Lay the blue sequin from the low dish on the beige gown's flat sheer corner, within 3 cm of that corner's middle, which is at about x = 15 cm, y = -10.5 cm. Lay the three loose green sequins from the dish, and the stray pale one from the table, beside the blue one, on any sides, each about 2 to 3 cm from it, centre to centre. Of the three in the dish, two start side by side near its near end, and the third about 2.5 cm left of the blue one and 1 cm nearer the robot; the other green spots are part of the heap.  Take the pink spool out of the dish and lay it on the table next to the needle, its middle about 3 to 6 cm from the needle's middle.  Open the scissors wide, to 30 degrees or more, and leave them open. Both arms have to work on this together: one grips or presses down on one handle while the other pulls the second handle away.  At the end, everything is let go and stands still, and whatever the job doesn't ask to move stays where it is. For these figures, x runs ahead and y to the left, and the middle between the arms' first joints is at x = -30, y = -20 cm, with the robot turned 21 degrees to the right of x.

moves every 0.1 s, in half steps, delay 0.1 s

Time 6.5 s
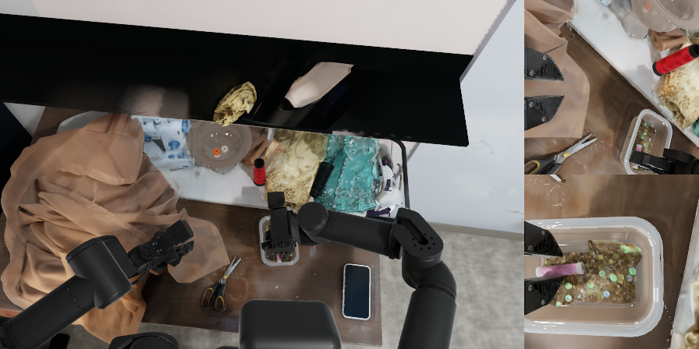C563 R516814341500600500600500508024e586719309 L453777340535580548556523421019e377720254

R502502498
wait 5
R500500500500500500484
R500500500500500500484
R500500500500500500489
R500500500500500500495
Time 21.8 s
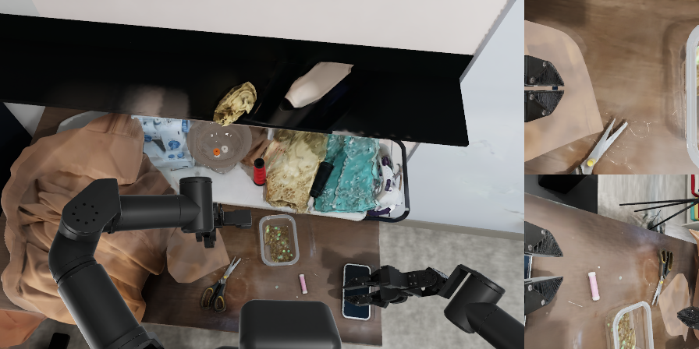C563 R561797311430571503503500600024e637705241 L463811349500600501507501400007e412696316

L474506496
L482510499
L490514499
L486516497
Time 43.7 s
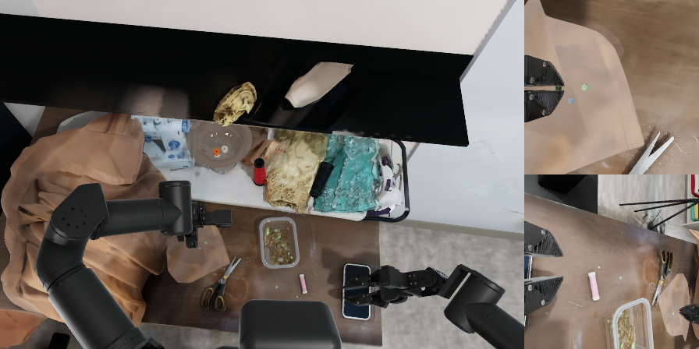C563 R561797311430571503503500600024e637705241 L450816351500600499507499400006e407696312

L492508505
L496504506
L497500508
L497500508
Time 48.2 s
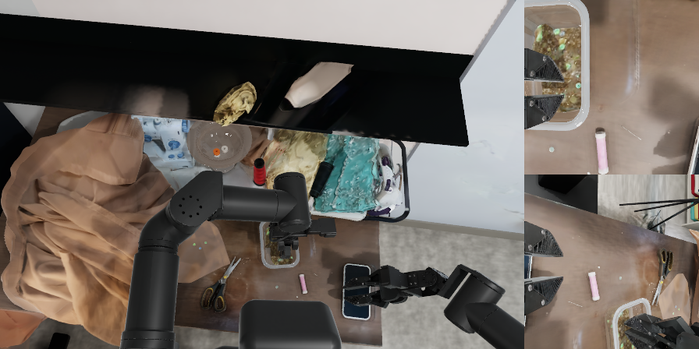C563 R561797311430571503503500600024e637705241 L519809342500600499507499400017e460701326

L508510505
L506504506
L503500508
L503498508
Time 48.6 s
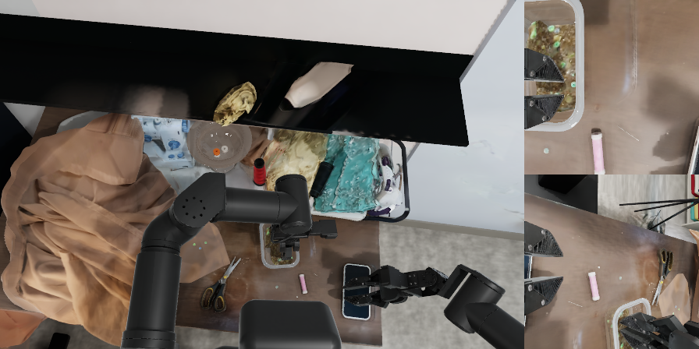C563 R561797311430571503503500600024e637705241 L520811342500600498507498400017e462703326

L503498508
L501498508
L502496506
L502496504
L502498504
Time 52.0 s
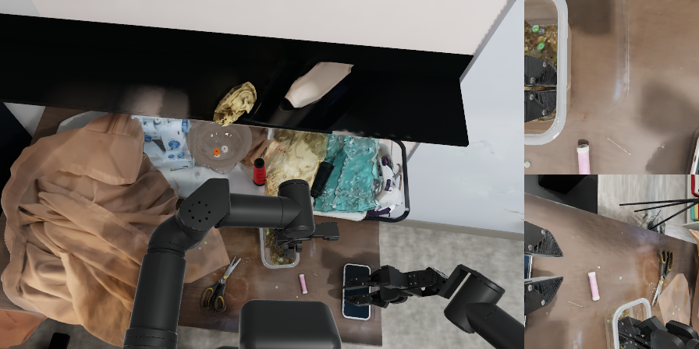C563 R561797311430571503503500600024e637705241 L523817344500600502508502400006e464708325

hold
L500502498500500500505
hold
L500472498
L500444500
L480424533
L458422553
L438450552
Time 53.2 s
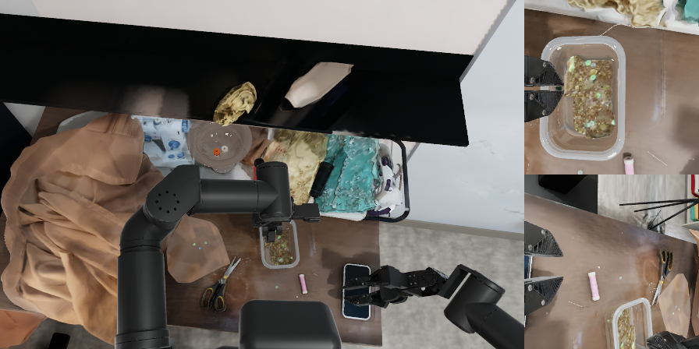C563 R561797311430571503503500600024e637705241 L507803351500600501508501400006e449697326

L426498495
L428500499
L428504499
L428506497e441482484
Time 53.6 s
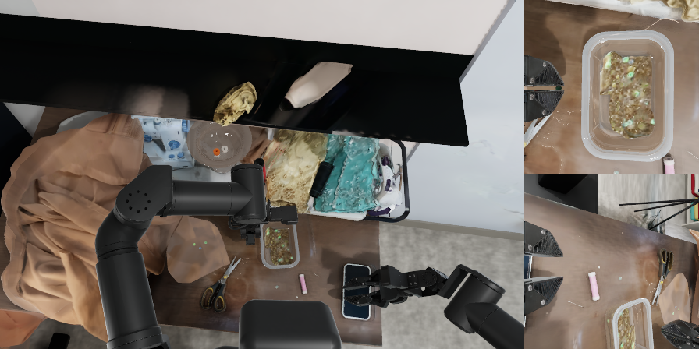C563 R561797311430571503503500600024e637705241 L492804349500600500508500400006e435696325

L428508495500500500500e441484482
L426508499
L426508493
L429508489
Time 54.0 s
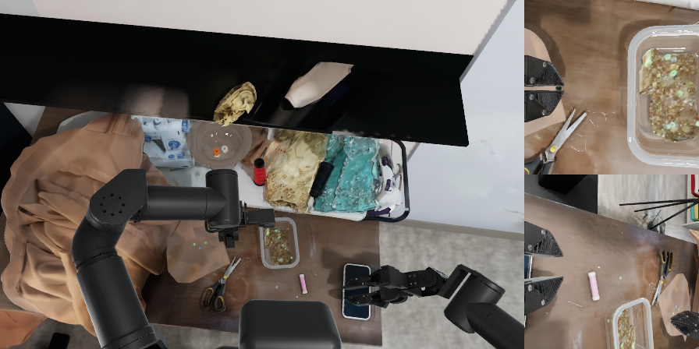C563 R561797311430571503503500600024e637705241 L478807348500600500508500400006e423694321

L428508491
L428510491
L430512491
L436512492
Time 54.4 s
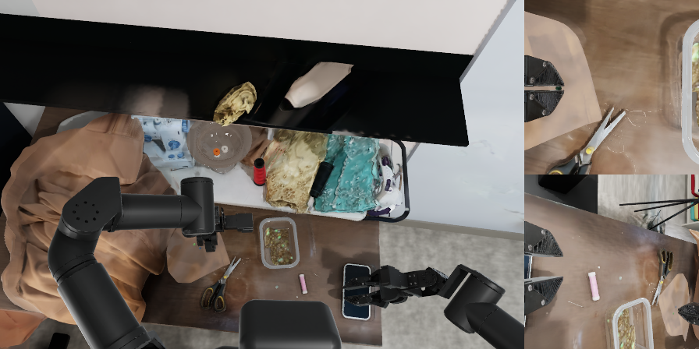C563 R561797311430571503503500600024e637705241 L463810345500600500508500400006e412694316

L446510492
L458508495
L474502498
L484508501
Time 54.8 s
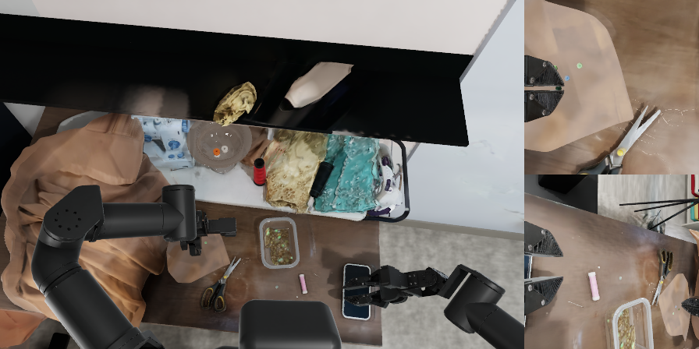C563 R561797311430571503503500600024e637705241 L454812343500600500508500400006e405694311

L490512503
L488516501
L490514501
L492512501
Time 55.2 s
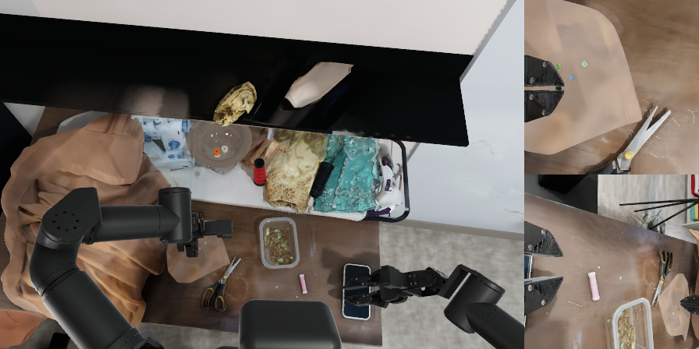C563 R561797311430571503503500600024e637705241 L451815343500600500508500400006e404695310

L492510503
L490512503
L492510505
L496504506
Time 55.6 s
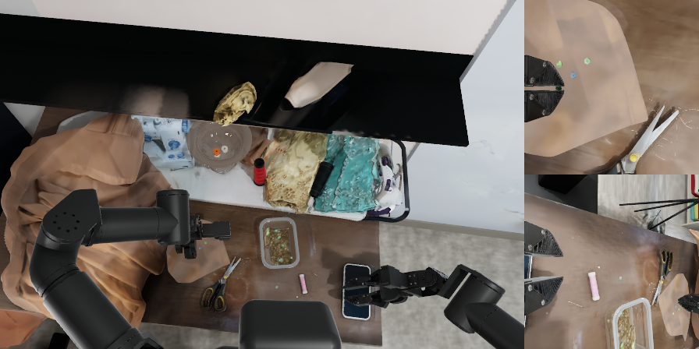C563 R561797311430571503503500600024e637705241 L450817343500600500508500400006e403696310

L498500506
L498498506
L500498506
L500498506
L500498506
L500498506
L500498506
L500498506
L500500504
L500500504
hold
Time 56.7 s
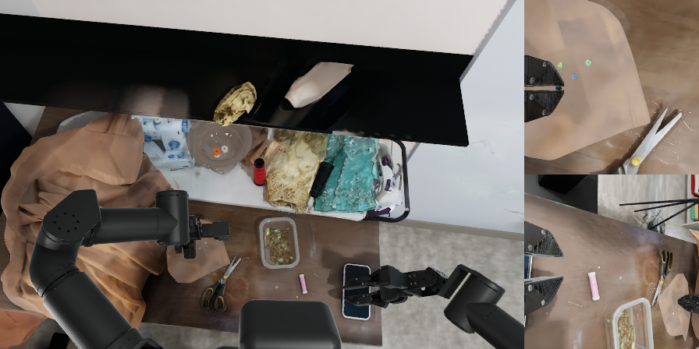C563 R561797311430571503503500600024e637705241 L449818343500600501508501400006e403696310

hold
L500500498498502500514
L500500498498502500512
L500500496498500500509
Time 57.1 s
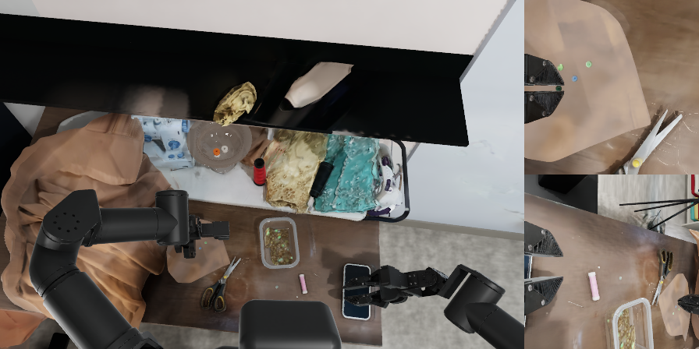C563 R561797311430571503503500600024e637705241 L449818344500600501507501400012e403696310

hold
hold
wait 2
L504474498
L506448498
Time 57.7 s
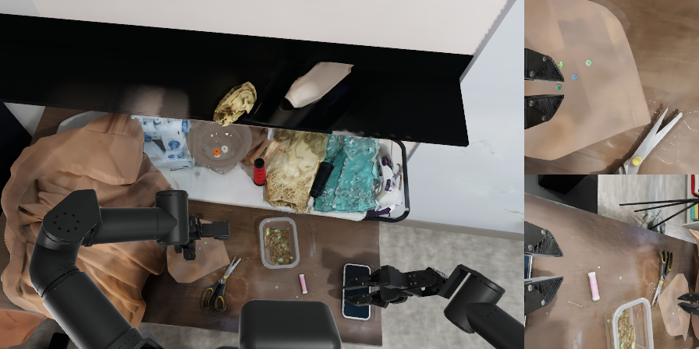C563 R561797311430571503503500600024e637705241 L449817343500600500508500400017e403696310

L533456490
L558480480
L566494479
L566498479
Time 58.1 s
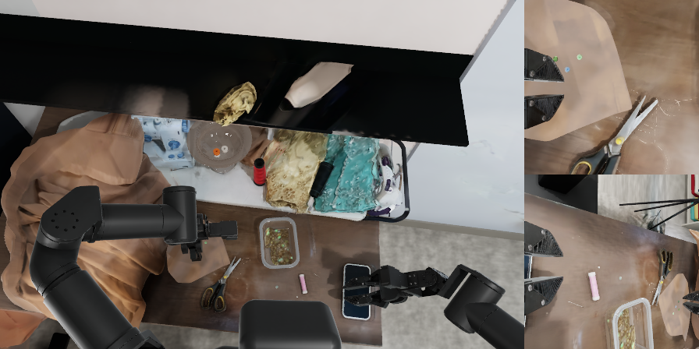C563 R561797311430571503503500600024e637705241 L457810340500600499508499400017e406693311

L568500477
L564502478
L564502478
L566500479
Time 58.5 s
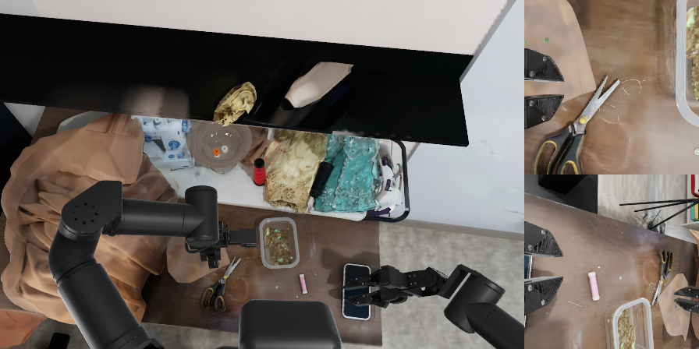C563 R561797311430571503503500600024e637705241 L469810335500600499508499400017e414696317

L566500479
L564500478
L566500477
L564500478
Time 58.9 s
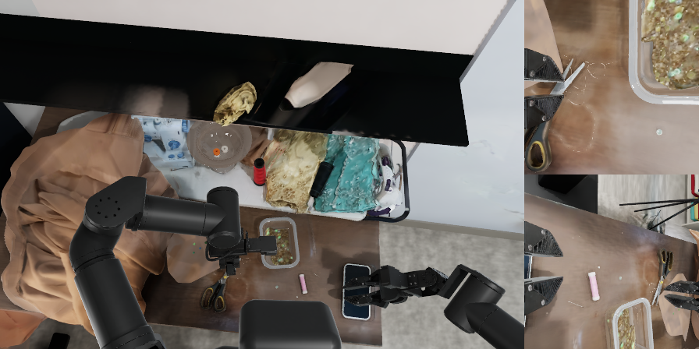C563 R561797311430571503503500600024e637705241 L482810329500600499508499400017e423699321

L564500480
L566500479
L562500478
L560502480e555498510
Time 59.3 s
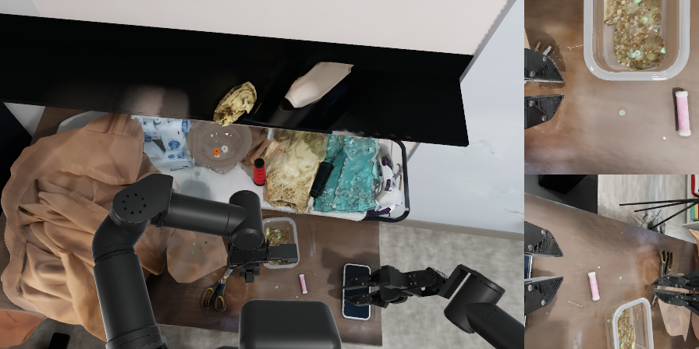C563 R561797311430571503503500600024e637705241 L495810324500600499508499400017e435701325

L553502484e552500508
L543500489
L535500492
L529500492
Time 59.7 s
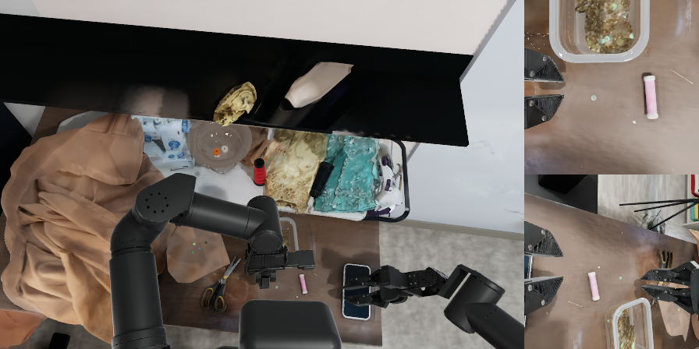C563 R561797311430571503503500600024e637705241 L505810320500600499507499400017e444701326

L520506495
L518510497
L514510497
L512510497e506526498
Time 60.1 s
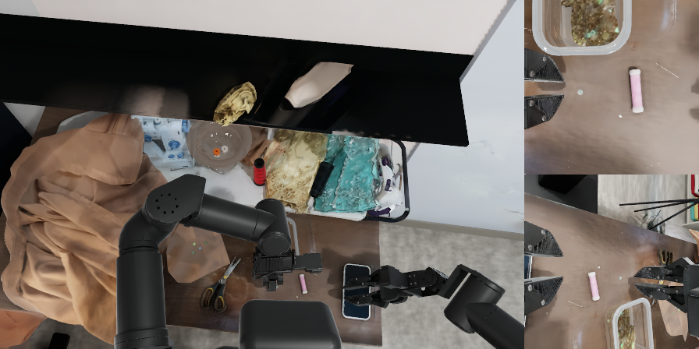C563 R561797311430571503503500600024e637705241 L509811319500600499507499400017e448702327

L510510499e504530498
L512510495
L512508497
L508504501
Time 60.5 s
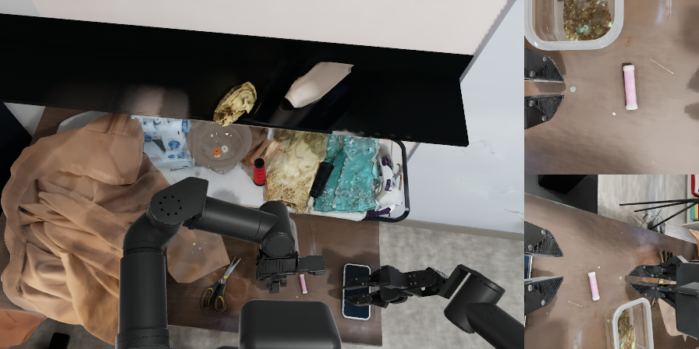C563 R561797311430571503503500600024e637705241 L511812318500600499507499400017e450706326

L502502502
hold
hold
L506510502
L512518503
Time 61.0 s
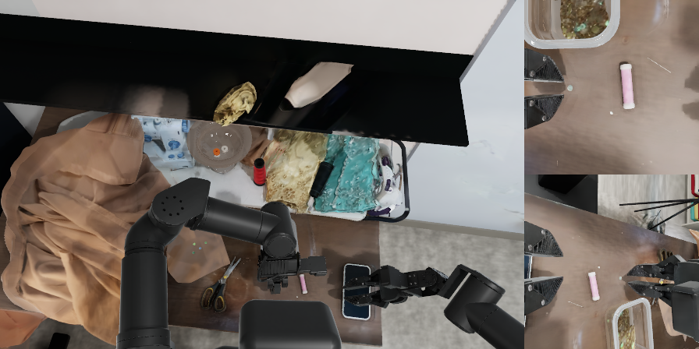C563 R561797311430571503503500600024e637705241 L512813318500600500507500400017e451707326

L512522501
L508518499
L504510496
L502510498e496522498
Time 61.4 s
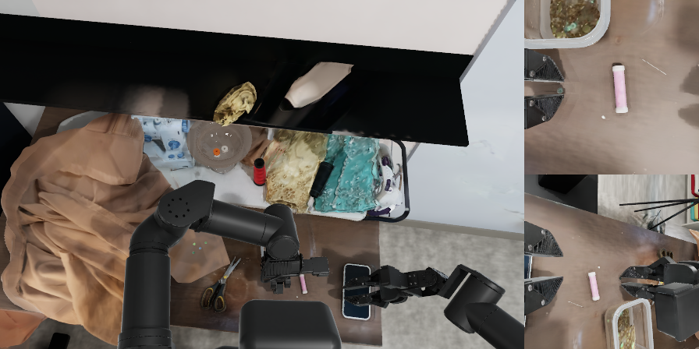C563 R561797311430571503503500600024e637705241 L514816319500600501507501400017e453709326

L500514498e494526498
L500518496
L498516502
L498510502
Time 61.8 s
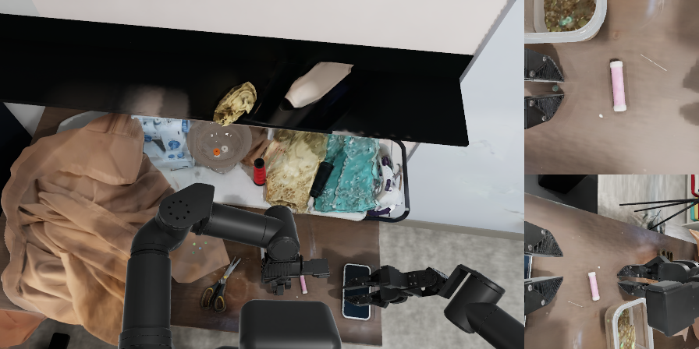C563 R561797311430571503503500600024e637705241 L514818318500600500507500400017e453712326

L498504500
L498504500
L498504500
L498504500
L498504500
L498504500
L498504500
L498504500
L498502500500498500489
L498502500500498500489
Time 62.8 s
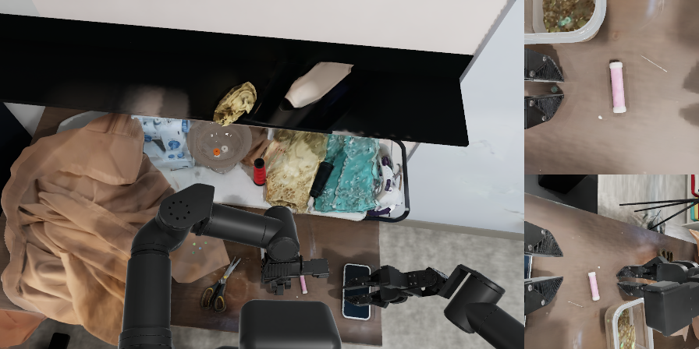C563 R561797311430571503503500600024e637705241 L514819318500600500507500400016e453713326

L498502498500498500491
hold
hold
hold
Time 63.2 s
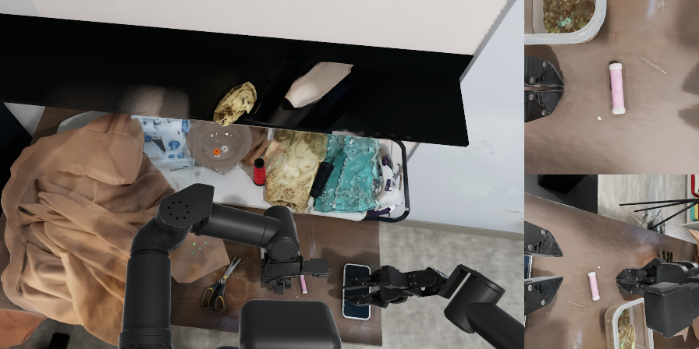C563 R561797311430571503503500600024e637705241 L515819318500600500508500400007e452712326

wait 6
L494474502
L490444501
L470452526
L449478539
L431494533
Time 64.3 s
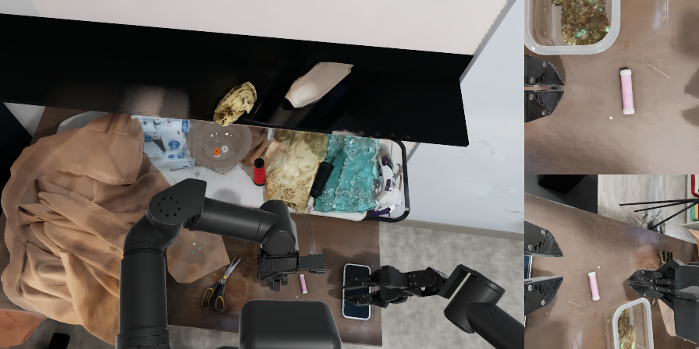C563 R561797311430571503503500600024e637705241 L510812320500600501508501400007e448708326

L461494517
L463494519e468476498
L450494525e456468495
L429494537
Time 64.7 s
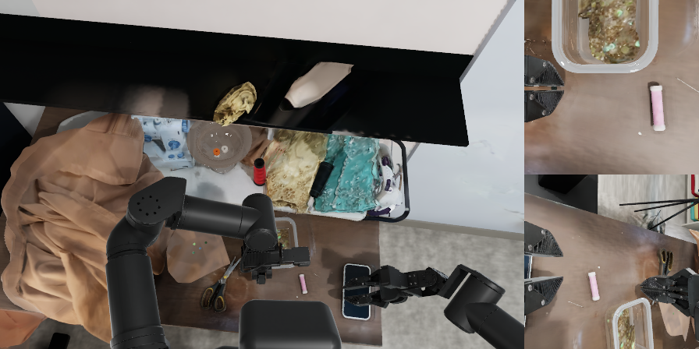C563 R561797311430571503503500600024e637705241 L500812325500600500508500400007e439706325

L457496519
L459496517
L446496522
L431496533e449470484
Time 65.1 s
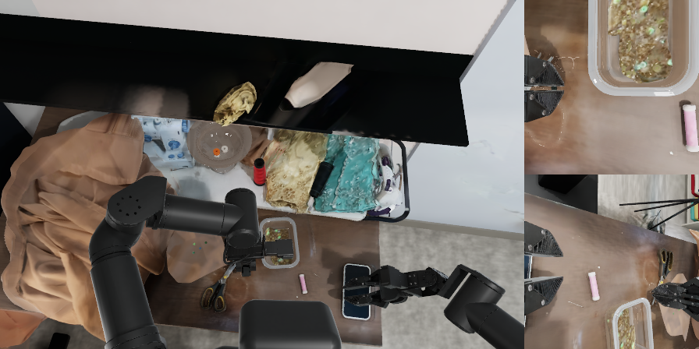C563 R561797311430571503503500600024e637705241 L490812330500600500508500400007e430703324

L459496517e473474490
L456496521
L446496526500502500500
L429496533
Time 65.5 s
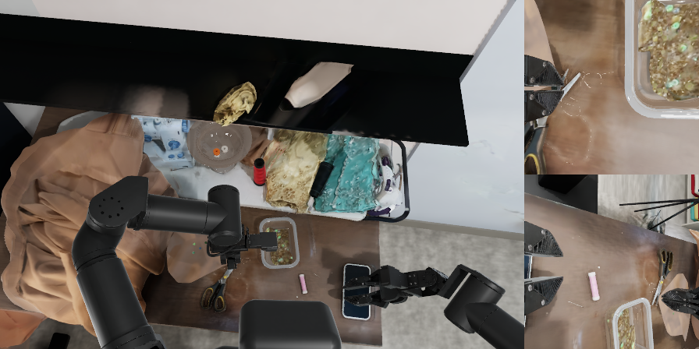C563 R561797311430571503503500600024e637705241 L479812335500600500507500400007e422699321

L461496517
L461496517
L456496521
L448496524
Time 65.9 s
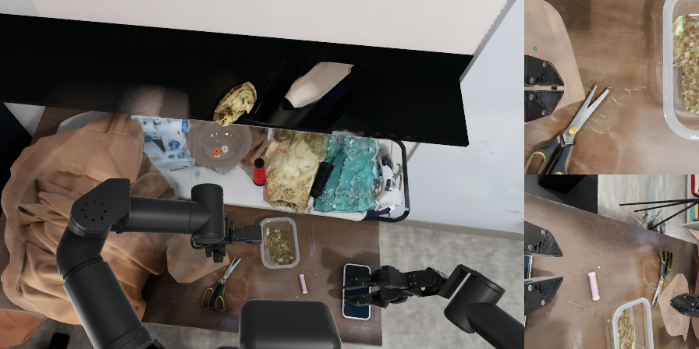C563 R561797311430571503503500600024e637705241 L469812340500600501507501400007e415697318

L461498517
L473498512
L483506507
L492514503
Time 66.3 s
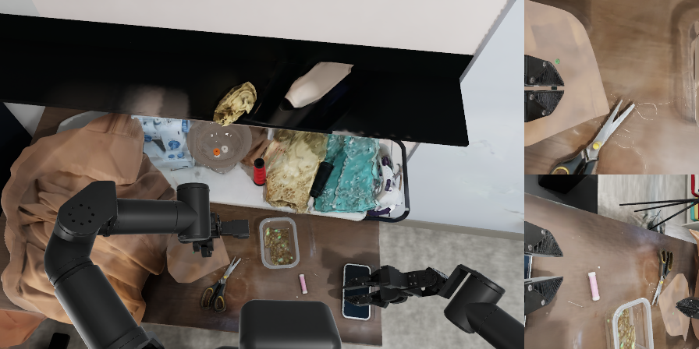C563 R561797311430571503503500600024e637705241 L462812343500600501507501400007e411695315

L494516502
L494516500
L496514502
L496514500
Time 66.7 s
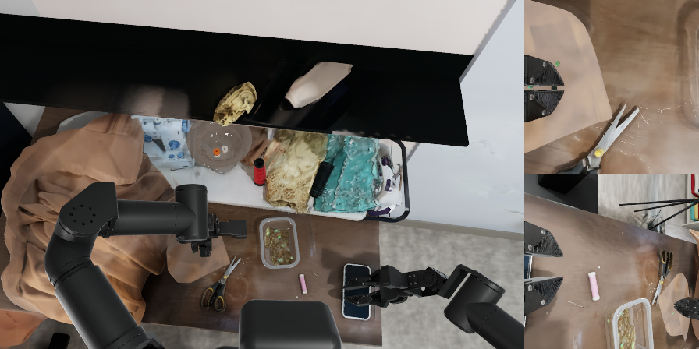C563 R561797311430571503503500600024e637705241 L461815344500600501507501400007e410697315

L496514500
L498512500
L500506498
hold
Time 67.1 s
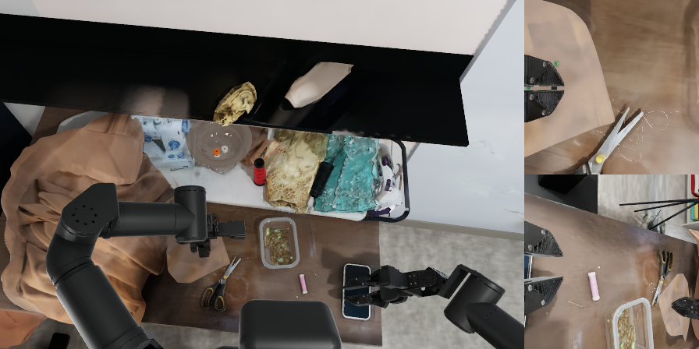C563 R561797311430571503503500600024e637705241 L460817344500600501508501400007e410698315

hold
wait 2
L502500498498500500512
L502500498498500500512
L500500500500500500510
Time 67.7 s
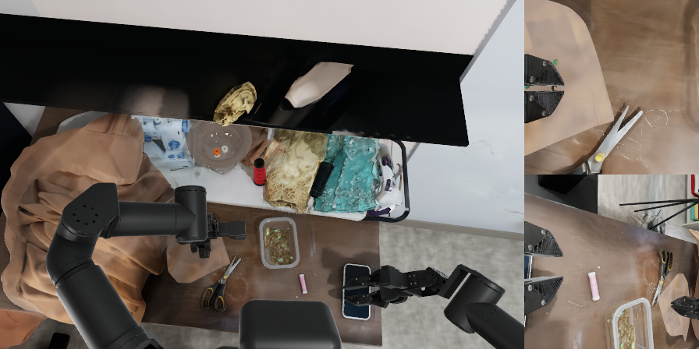C563 R561797311430571503503500600024e637705241 L460817344500600500507500400011e411698315

hold
hold
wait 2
R472504498 L498480496500502498500
R446508494 L499460490
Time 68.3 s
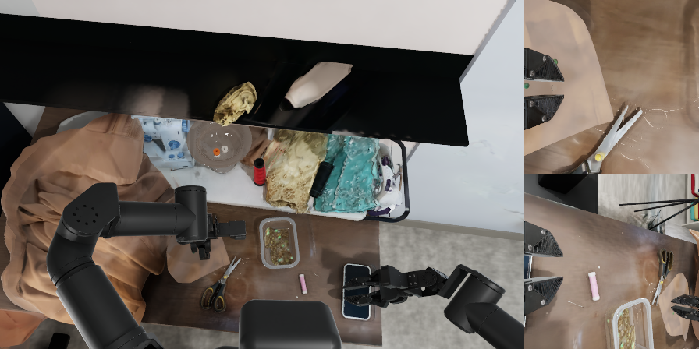C563 R561797311430571503504500600024e637705242 L460817343500600500507500400018e410697315

R425508487 L499458486499506492500
R423508485 L501468480499510484500
R427506485 L496476478499510484500
R427506485 L496480472497510486500
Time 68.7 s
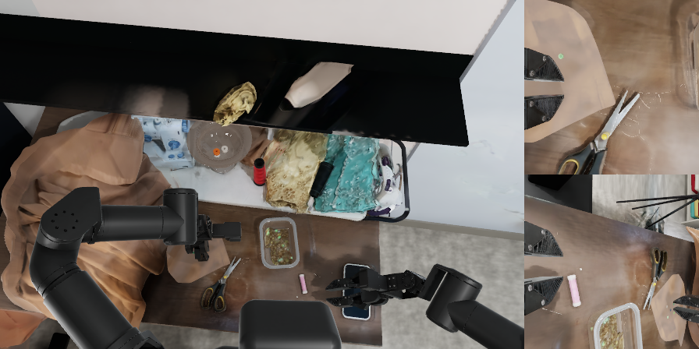C563 R548798310430571504504499600024e637707247 L460811340507600499502499400018e403694310

R425508487 L498482470497512484500
R427508485 L496486470497510484500
R429508485 L494488468497510484500
R427508485 L496488468497512484500
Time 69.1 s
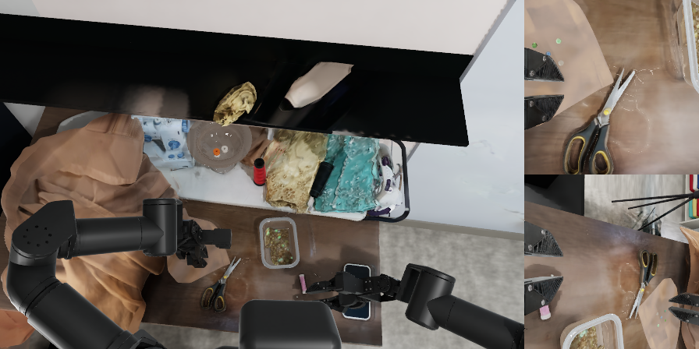C563 R534800308430571504504499600024e635710256 L460807334519598496493498400018e394693301

R427508485e483532543 L496490468497510486500
R427506485e479536545 L496492468497510486500
R425506485 L496492466497512484500
R427506485 L496494466497510484500
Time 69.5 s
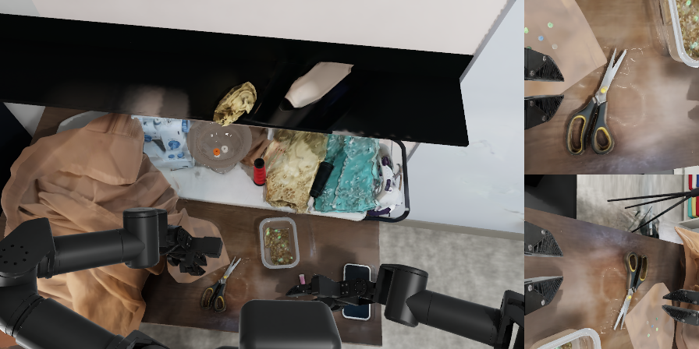C563 R520802306430571504504499600024e631716265 L460806327529595492484497401018e387695291

R427506487 L496494466497510484500
R425506487 L498496466497510484500
R429506487 L498498468497510486500
R429508487 L496500468497510486500
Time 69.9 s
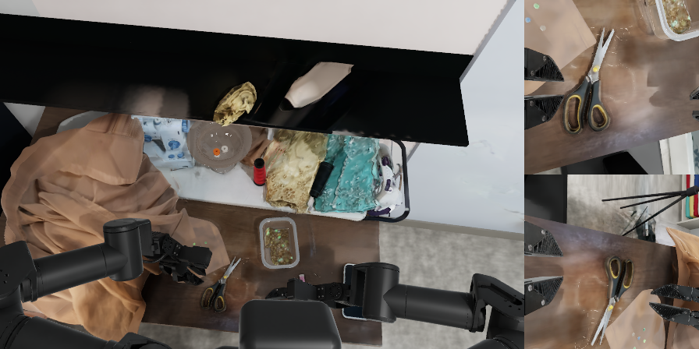C563 R506803304430571503504499600024e624722276 L460805320539591488476497403018e381699281

R427508489e453546541 L494502468497510484500
R429506487e451548535 L494504470495510484500
R431506489 L494506472497510486500
R436508492 L494510472497508488500
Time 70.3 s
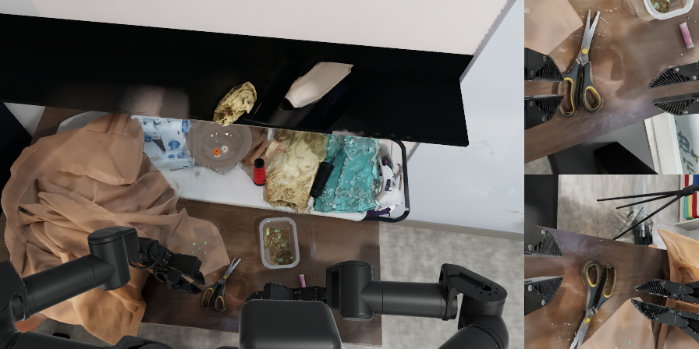C563 R492805302430571503504499600024e615730284 L459805314548586483468499405018e378703273

R444506492 L496510474497506488500
R454504493 L495510480497506492500
R472502494 L495506486498504496500
R478502496 L495508486
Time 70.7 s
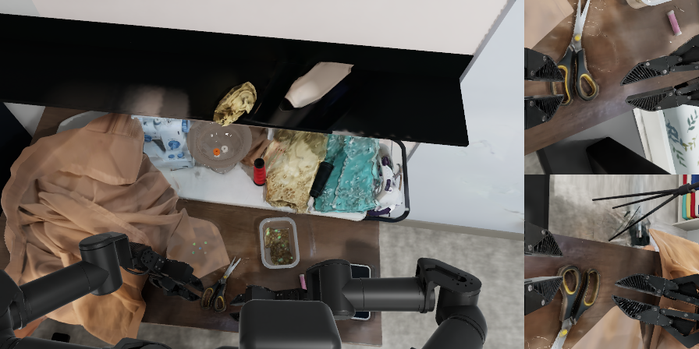C563 R482806301430571503503500600024e607735290 L459806310554582479463500407018e377705270

R480504499 L497508486
R478502496 L499508484
R482502497 L499506486498502498500
R484502497 L499506488
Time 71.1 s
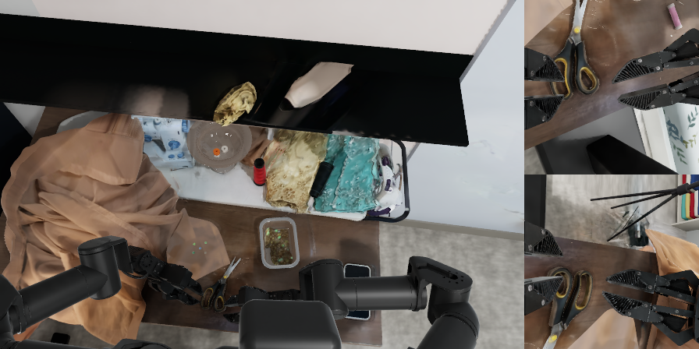C563 R478807301430571503503500600024e604737291 L459807307554581478462501407018e377706268

R486502497 L497508492
R486502497 L499506492
R486502499 L498506494
R488502499 L500504494
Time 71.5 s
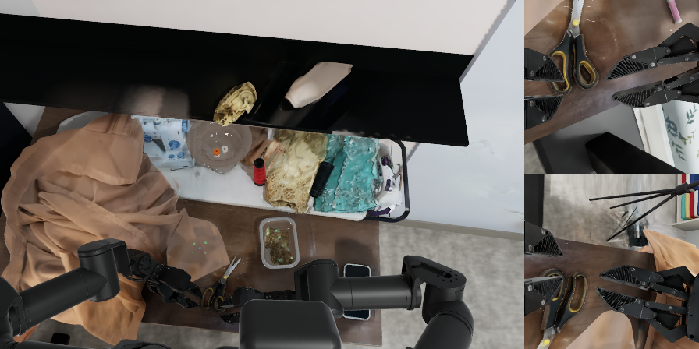C563 R476807300430571503503500600024e601738292 L458809305554581477462500408018e377707267

R494500500
hold
Re500508494
Re500508494
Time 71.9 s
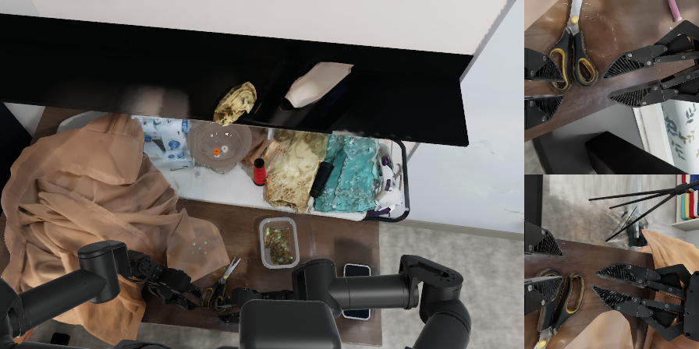C563 R475807300430571503503500600024e600739293 L458809304554581477461500408018e377707267

hold
hold
hold
R494510500 L508508497
R490518501 L517516491500496500500
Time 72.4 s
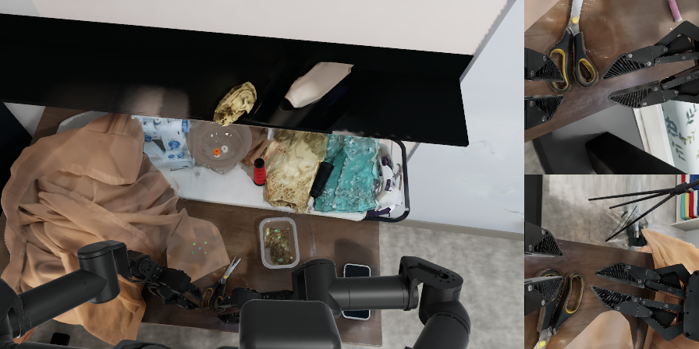C563 R475807300430571503504500600024e600740292 L459809304554581478462500407018e377707267

R486524499 L519518485
R488522499 L517516485
R490516497 L513512491500500500500
R494514500 L506512494
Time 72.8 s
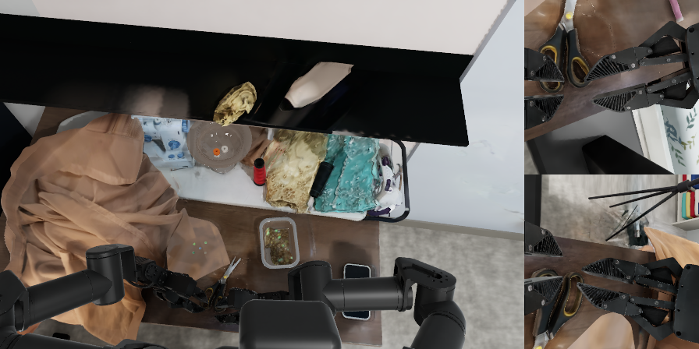C563 R472811301430571503503499600024e598741292 L462812303555581479464501407018e378706271

R498514500 L502512496
R500516498 L500512498
R500516498 L500512498
R500514498 L500512500
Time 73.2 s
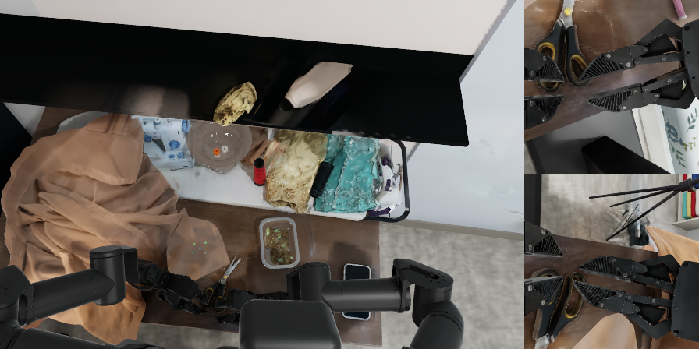C563 R472813301430571503503499600024e597742292 L463815302555581480464501407018e379705274

R500514500 L500512500
R498510498 L500508500
R498506498 L496506500
L496506500
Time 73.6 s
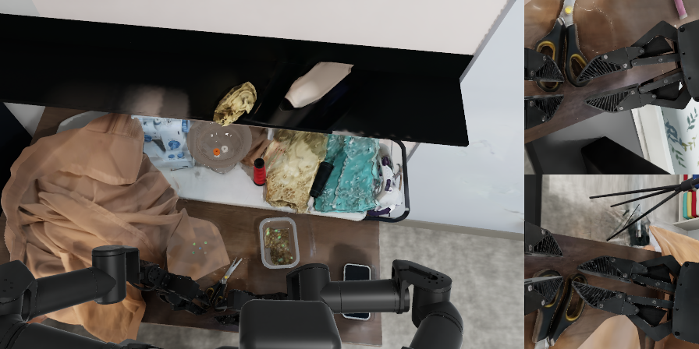C563 R472815300430571503503500600024e597743291 L463816302556581480464501407018e379705277

L496504500
L494504500
L494506500
L494506500
L494504500
L494504500
L494504500
L494504500
R504500500500498500500 L486504503498510502500
R508502501500494500500 L479504509498520502500
R512502501500490500500 L473504514500526504500
